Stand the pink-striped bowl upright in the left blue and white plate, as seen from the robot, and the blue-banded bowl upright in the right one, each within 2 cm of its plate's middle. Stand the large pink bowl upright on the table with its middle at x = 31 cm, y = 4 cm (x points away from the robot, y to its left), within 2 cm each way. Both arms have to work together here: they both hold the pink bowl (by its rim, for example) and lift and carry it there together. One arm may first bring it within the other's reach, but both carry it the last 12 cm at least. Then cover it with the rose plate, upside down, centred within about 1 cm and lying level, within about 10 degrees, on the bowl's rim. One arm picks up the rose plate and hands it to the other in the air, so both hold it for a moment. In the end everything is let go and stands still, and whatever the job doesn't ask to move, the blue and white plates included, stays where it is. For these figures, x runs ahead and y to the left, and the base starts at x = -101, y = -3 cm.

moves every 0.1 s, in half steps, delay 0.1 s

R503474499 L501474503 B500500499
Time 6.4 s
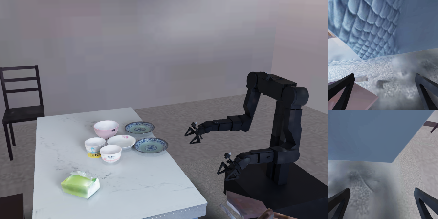C520 R541760791416552482468482593099e651739835 L585760664421551466469514594099e699740695

R504448495496500499500 L500446500
R504400489492500504490 L499398504502500507489
R504374489492500506490 L500374506503500510489
R503354486490500509487 L497356508502500511487
R499346485489498509493 L496350501502498511493
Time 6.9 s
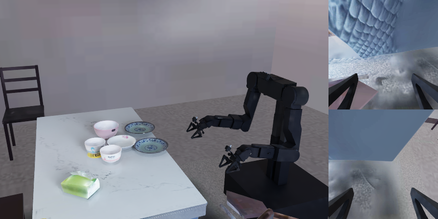C520 R545744790419556482469485594086e649739835 L587745668423556469470512595085e697739694

R499344485489498509489 L492340499501498515488
R500346487490500509493 L496342501501498515493
R505350487490498509488 L499348504502500513489
R505350487490498509492 L499350504502500513493
R506352489490500509489 L499350504500498513488
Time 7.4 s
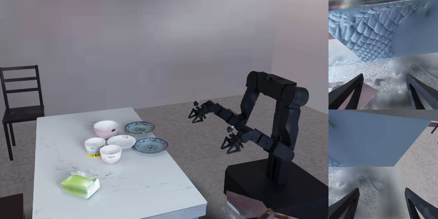C520 R546714787419555479468489594066e636735831 L587714670422555470469508595066e686736689

R506352487489500509493 L499350504502498513493
R509354486489500507489 L500350506502500513489
R509356486489500507493 L501352509502500511493
R510356482487498508489 L502356507502500511488
R511364506513496511492 L511362491480502502492e504184207
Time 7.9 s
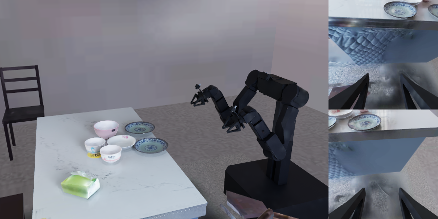C520 R548682783419551473469502595049e613714837 L587683673419552474467496594047e671715670

R513366500508498507489e375182630 L513364500487502500489e488180303
R520370484502496505494e422232555 L511364510490502503494e480228398
R515400493502498505494 L508392507490502505494
R510430495 L506430506495502502500
R509480493 L502474505e498450495
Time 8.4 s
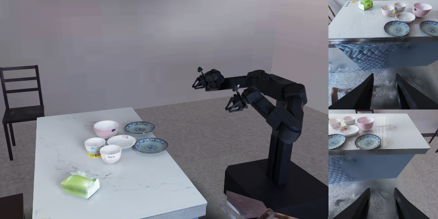C520 R550656783417550473469500595035e591663861 L588658674418551473468499595034e669665636

R506488496 L502480501e501466496
R504494501 L506488494
R504494501 L505496498
R504494501 L504494499
R504494501 L504494499
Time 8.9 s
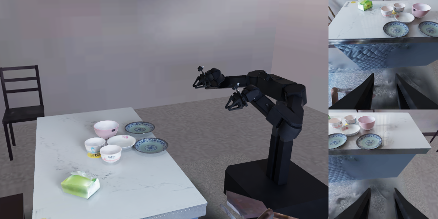C520 R550656782417550473469499595035e590660861 L588656674418551473468500595034e668661636

R504496501 L503494499
L501494498
hold
hold
hold
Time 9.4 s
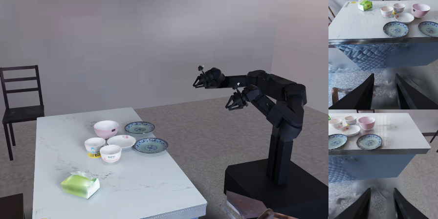C520 R550655782417550473468499595035e590659861 L588656674418551473468500595034e668660635

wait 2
B505500500
B510500500
B515500500
B519500500
B521500500
B521500500
B521500500
B521500500
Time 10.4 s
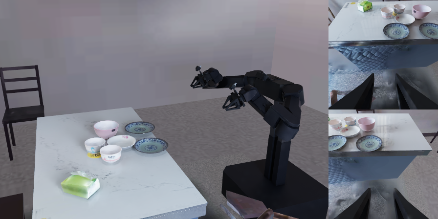C520 R545655780417550473468499595035e585659859 L583656672418551473468500595034e663660634

B521500500
B521500500
B521501501
B521501501
B521501500
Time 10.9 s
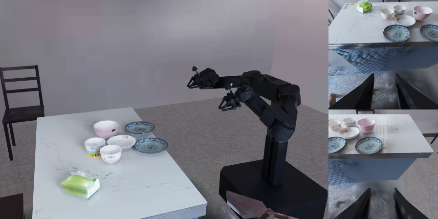C520 R539655779417550473468499595035e580659857 L577656670418550473468500595034e658660632

B521501500
B521501500
B521501500
B521501500
B521501500
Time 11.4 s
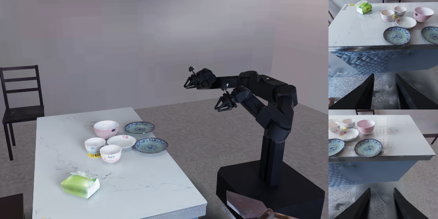C520 R534655776417550473468499595035e574659855 L571656668418550473468500595034e652660630

B521501501
B520501501
B520501500
B520501500
B521501501
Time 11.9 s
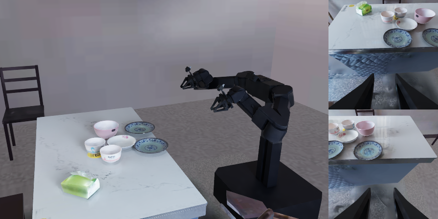C520 R527655774417550473468499595035e567659853 L565656666418550473468500595034e645660627

B521501500
B521501500
B521502501
B521502501
B521502500
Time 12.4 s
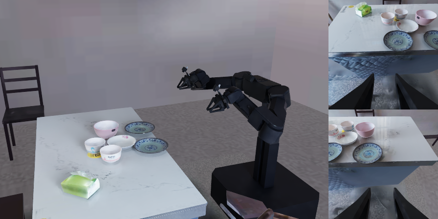C520 R522655772418550473468499595035e562659851 L560656664418550473468500595034e640660626

B521501500
B521501501
B521501501
B521501500
B521501500
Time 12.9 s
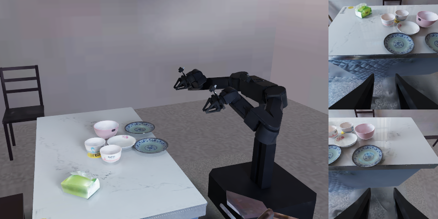C520 R515655770418550473468499595035e555659848 L553656661418550473468500595034e634660623

B521501501
B521501501
B521501500
B521501500
B521501501
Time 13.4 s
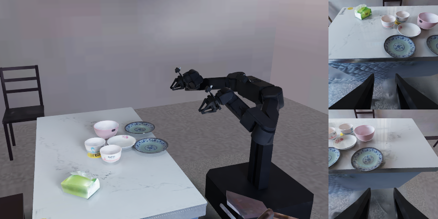C520 R510655768418550473468499595035e550659846 L548656659418550473468500595034e629660621

B521502501
B521502500
B521502500
B521501500
B521501501
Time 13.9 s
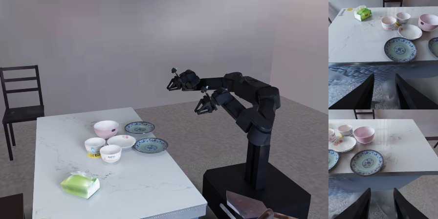C520 R504655765418550473468499595035e544659844 L542656657418550472468500595034e622660619

B520501501
B520501500
B520501500
B521501501
B521501501
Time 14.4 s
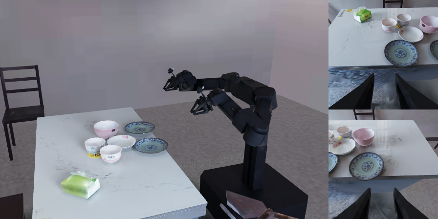C520 R498655763418550473468499595035e538659842 L536656655418550472468500595034e617660617

B521501500
B521501500
B521501500
B521502501
B521502501
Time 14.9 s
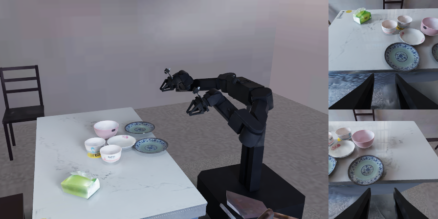C520 R492655761418550473468499595035e532659840 L530656652418550472468500595034e611660614

B521502501
B521501500
B521501500
B521501500
B521501501
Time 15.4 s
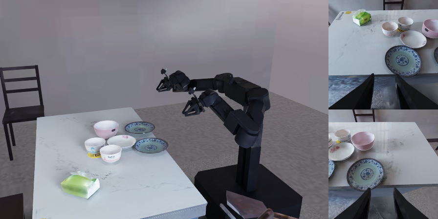C520 R486655758418550472468499595035e526659837 L525656650418550472468500595034e605660612

B521501501
B521501501
B521501500
B521501500
B521501500
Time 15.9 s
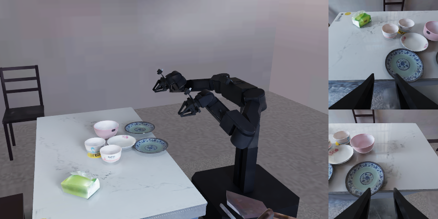C520 R480655756418550472468499595035e520659835 L519656648418550472468500595034e599660610

B521501501
B521502501
B521502500
B521502500
B521501501
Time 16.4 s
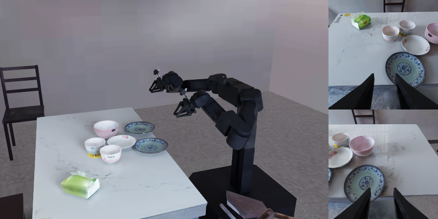C520 R474655754418550472468499595035e514659833 L513656645418550472468500595034e594660608

B521501501
B520501501
B520501500
B520501500
B521501501
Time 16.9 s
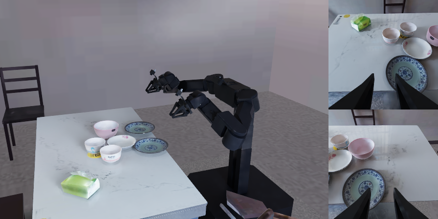C520 R469655751418550472468499595035e508659830 L507656643418550472467500595034e588660605

B521501500
B521501500
B521501501
B521501501
B521502500
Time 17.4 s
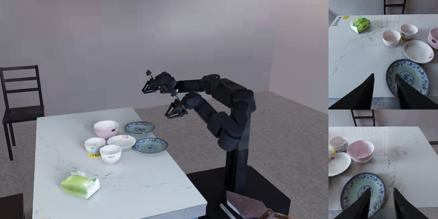C520 R463655749418550472468499595035e502659828 L502656641418550472467500595034e582660603

B521502500
B521502501
B521501501
B521501501
B521501500
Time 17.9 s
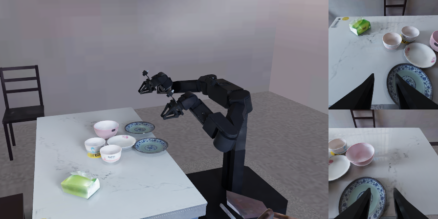C520 R458655747418550472468499595035e497659826 L497656639418550472467500594034e577660601

B521501500
B521501500
B521501501
B521501501
B521501500
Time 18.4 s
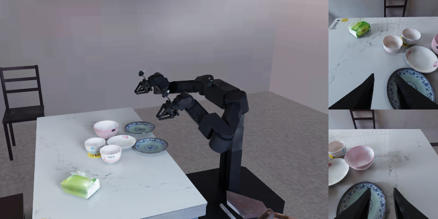C520 R451655744418550472467499595035e490659823 L490656636418550472467500594034e571660599

B521501500
B521501501
B521502501
B521502500
B521502500
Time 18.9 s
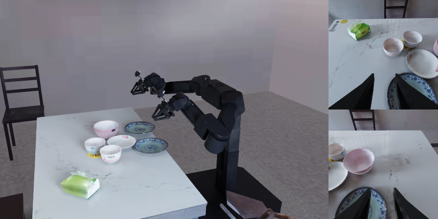C520 R445655742418550472467499595035e484659821 L484656634418550472467500594034e565660597

B521501501
B520501501
B520501500
B520501500
B521501501
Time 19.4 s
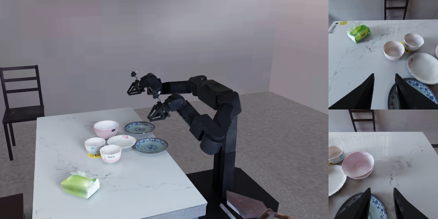C520 R440655740418550472467499595035e479659819 L479656632418550472467500594034e559660594

B521501501
B521501500
B521501500
B521501501
B521501501
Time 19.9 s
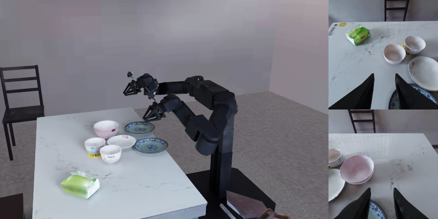C520 R434655738418550472467499594035e473659817 L474656630418550472467500594034e554660592

B521502500
B521502500
B521502501
B521501501
B521501500
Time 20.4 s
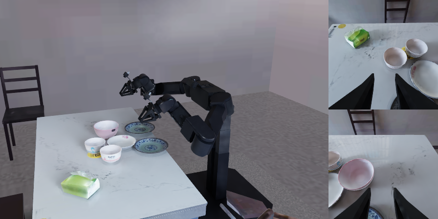C520 R428655735418550472467499594035e467659814 L467656627418550472467500594034e548660590

B521501500
B521501500
B521501501
B521501501
B521501500
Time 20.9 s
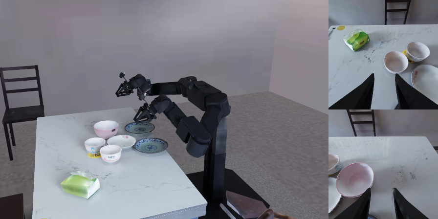C520 R423655733418550472467499594035e462659812 L462656625419550472467500594034e543660588

B521501500
B521501500
B521501501
B521502501
B521502501
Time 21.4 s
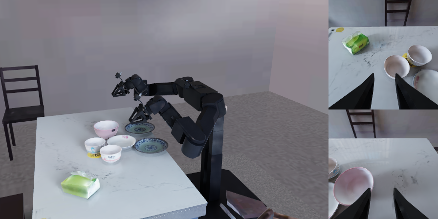C520 R416655730418550472467499594035e455659810 L456656622419550471467500594034e536660585

B521502500
B521501500
B521501500
B520501500
B515501500
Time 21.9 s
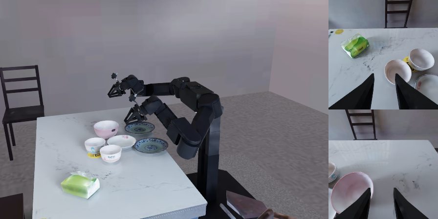C520 R410655728418550472467499594035e450659807 L450656620419550471467500594034e531660583

B510501501
B506501500
hold
hold
hold
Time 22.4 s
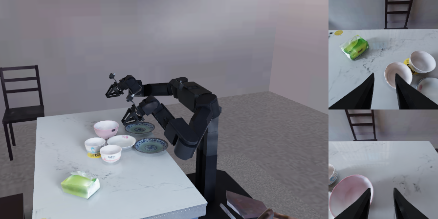C520 R408655727418550472467499594035e446659805 L448656619419550471467500594034e529660582

hold
R497512480502496494500 L496514499502500494500
R493522461504492489500 L492526497507500488500
R486532440506488483500 L489538494511500483500
R482538432508486479500e476482455 L486546486512500479500e503484497
R481536440507490481500e480474461 L485542488511500481500e503476497
R480526448509492486500 L488538481507496481500
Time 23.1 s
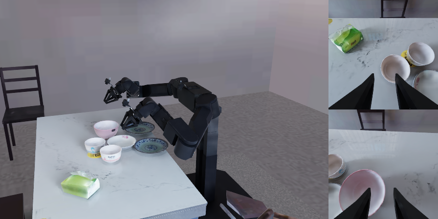C520 R407663714429562466457500590035e443659798 L446665621426565480471497596034e528660582

R481532440508490484500 L489536477509496480500
R482538434507490481500 L487542478512496479500
R481542436508490479500e482482451 L485542482514496479500e500486500
R480544437508490479500e485476452 L485546484514498479500e498480499
R476532444512490485500 L486540480508498479500
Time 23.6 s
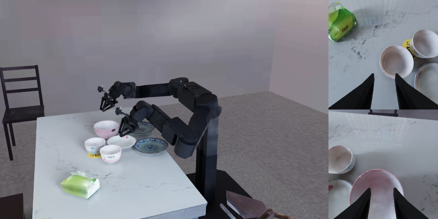C520 R404672699444575464448503586035e439656786 L443675620439578488471492595034e528658582

R478530437509490482500 L487538476509496480500
R479538435507490481500 L485540482511496481500
R480538437507490481500e490480445 L484546486512498479500e490484503
R481540442508490479500e491472443 L484546490512500479500e488478504
R474532444512492485500 L485538484505498481500
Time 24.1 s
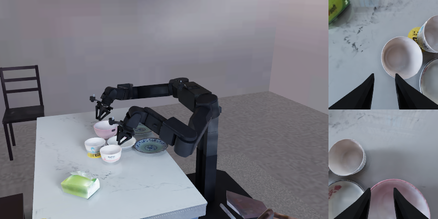C520 R401679685460584462440507579035e436654774 L441684617452588496470488595034e527656582

R475530440509492482500 L482530485508498484500
R483536443508492484500 L484526496509500488500
R482530457505496485500 L490522498505498491500e488476504
R484526469505496487500e501478458 L494520500503498491500e492468504
R484520473503498491500e502472465 L496508488498498495500
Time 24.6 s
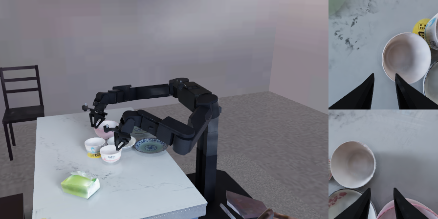C520 R399687670478591464434513574035e435651760 L440691616464593502469486594034e525653583

R483510481506498496500 L494504487
R491506484 L496506492
R494512487503498497500 L498508493e499478502
R497512486 L498508493e499474502
R497512484502498494500e504480478 L500502489
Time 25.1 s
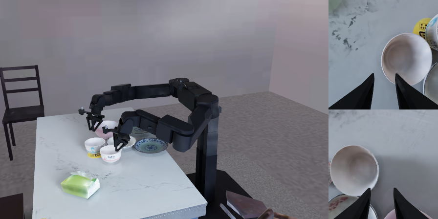C520 R396688667480592466433512573035e435648755 L439691617464593503469485594034e524649584

R500512483502496494500e504478476 L498502489
R489506490504498499500 L501506496
R491504490
R494506494 Le499480502
R499504496 L501504498e499482502
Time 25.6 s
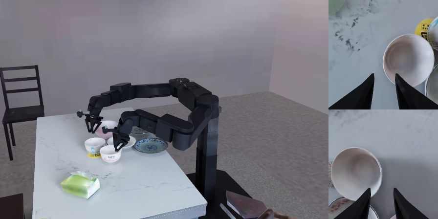C520 R396690664484593466432514572035e436646752 L438691617463593503469485594034e524647584

R499504497 L502496490
R501504496 L500496494
R501504496
hold
L498496499
